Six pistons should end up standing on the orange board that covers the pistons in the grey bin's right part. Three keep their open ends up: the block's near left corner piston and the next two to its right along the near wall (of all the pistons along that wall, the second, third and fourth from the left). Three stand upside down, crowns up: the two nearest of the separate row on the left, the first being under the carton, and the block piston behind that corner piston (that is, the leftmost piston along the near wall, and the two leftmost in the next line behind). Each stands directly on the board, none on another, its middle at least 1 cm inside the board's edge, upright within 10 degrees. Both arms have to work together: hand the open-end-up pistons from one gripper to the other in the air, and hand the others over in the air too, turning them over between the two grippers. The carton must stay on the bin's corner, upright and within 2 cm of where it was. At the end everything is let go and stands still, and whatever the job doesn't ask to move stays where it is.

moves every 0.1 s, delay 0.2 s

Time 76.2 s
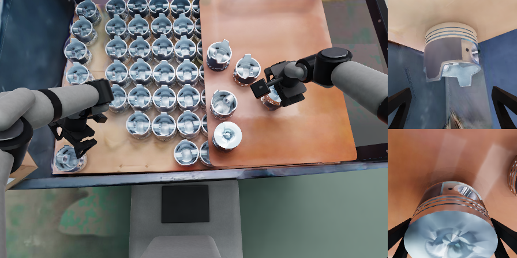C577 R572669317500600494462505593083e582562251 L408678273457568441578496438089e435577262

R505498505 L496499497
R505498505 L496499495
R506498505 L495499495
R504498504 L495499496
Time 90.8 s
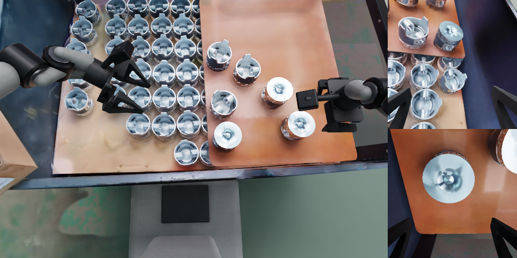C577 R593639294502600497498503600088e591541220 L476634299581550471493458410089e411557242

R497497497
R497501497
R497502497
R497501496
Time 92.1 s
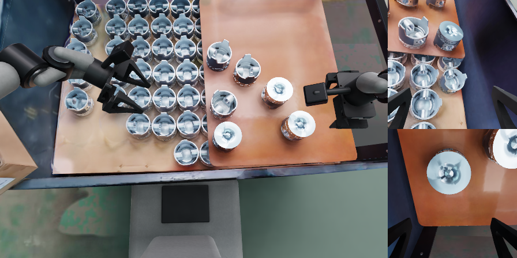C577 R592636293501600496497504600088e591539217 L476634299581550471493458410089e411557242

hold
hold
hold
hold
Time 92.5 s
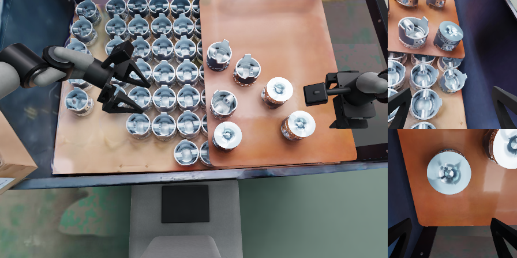C577 R592636293501600496497504600088e591539217 L476634299581550471493458410089e411557242

hold
hold
hold
hold
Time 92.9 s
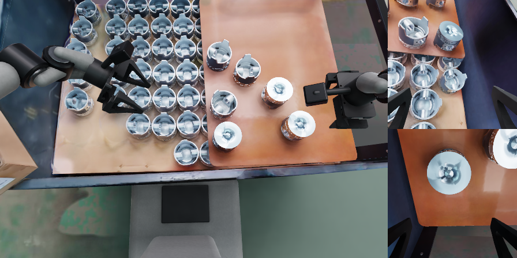C577 R592636293501600496497504600088e591539217 L476634299581550471493458410089e411557242

done
